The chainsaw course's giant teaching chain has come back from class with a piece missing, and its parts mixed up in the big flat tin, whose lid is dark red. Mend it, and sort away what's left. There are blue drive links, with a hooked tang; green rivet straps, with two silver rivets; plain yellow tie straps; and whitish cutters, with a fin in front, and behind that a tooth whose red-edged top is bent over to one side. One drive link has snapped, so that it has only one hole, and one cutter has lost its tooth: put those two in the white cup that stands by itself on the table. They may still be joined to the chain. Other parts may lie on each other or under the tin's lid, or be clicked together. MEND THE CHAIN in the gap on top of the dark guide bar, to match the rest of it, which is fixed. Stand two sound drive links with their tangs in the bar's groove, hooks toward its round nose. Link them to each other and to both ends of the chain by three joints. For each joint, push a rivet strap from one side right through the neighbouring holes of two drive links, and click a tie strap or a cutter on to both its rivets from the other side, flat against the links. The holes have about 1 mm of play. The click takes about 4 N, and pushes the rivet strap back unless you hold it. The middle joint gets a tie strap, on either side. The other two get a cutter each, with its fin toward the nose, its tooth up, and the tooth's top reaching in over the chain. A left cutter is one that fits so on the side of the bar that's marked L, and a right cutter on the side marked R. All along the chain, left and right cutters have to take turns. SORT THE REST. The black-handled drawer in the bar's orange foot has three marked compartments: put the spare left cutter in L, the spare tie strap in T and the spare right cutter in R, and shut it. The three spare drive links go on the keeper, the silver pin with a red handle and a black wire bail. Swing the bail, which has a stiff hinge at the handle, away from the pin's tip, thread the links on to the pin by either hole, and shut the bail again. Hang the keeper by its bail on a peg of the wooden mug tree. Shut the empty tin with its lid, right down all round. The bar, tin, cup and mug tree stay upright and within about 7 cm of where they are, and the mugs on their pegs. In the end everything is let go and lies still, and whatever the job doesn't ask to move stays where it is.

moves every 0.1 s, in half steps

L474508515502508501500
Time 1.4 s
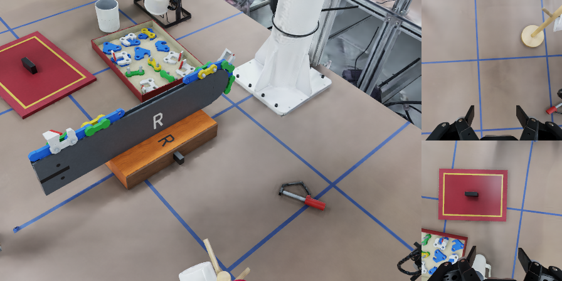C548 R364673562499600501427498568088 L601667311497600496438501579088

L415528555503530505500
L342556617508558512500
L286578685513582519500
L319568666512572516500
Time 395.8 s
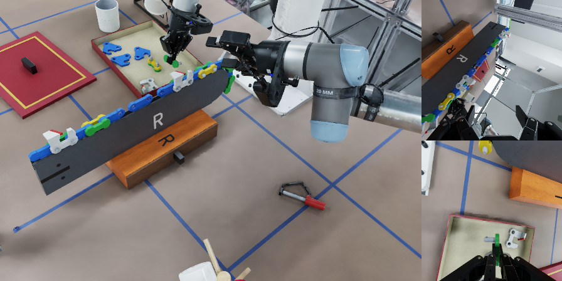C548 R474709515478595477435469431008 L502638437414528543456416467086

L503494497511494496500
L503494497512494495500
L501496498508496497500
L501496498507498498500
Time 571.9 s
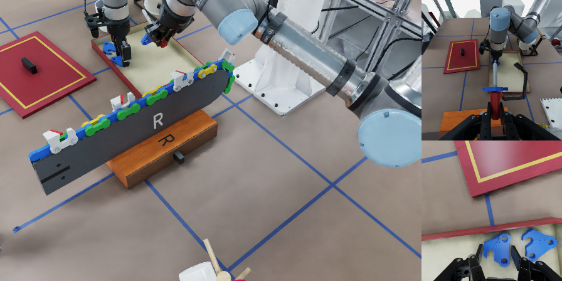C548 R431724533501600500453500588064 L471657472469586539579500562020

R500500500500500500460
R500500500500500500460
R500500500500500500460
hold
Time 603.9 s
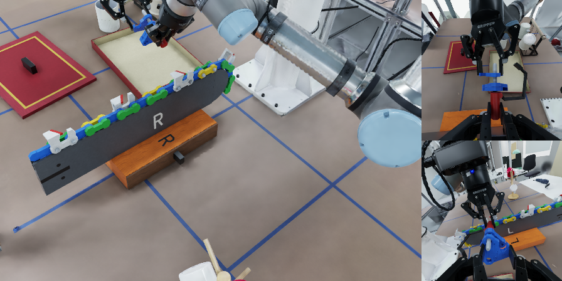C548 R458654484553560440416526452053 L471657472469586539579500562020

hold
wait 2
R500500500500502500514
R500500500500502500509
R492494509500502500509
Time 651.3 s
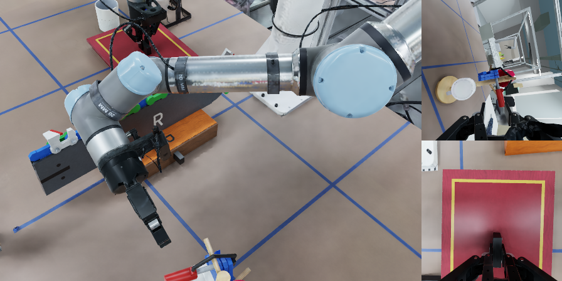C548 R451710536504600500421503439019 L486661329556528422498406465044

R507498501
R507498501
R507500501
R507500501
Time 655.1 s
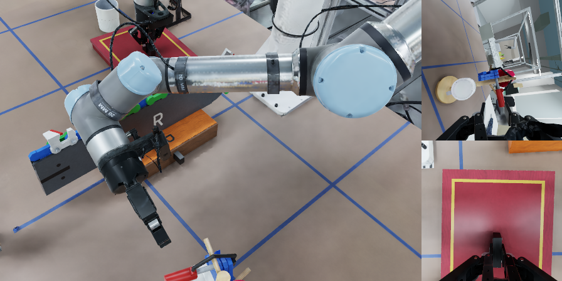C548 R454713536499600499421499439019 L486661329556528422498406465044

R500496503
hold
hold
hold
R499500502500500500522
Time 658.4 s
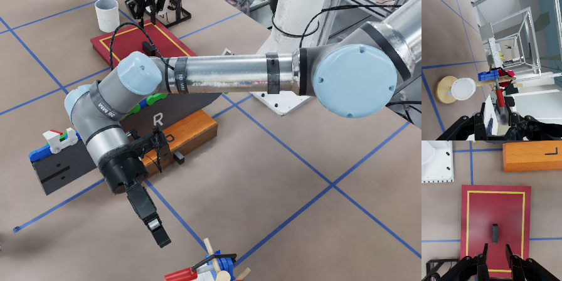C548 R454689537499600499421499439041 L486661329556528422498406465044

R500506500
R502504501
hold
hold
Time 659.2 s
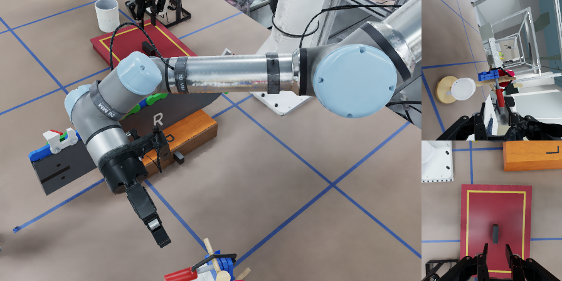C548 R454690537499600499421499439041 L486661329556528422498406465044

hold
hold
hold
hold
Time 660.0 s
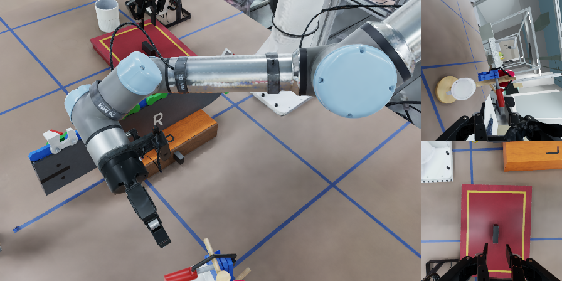C548 R454690537499600499421499439041 L486661329556528422498406465044

done
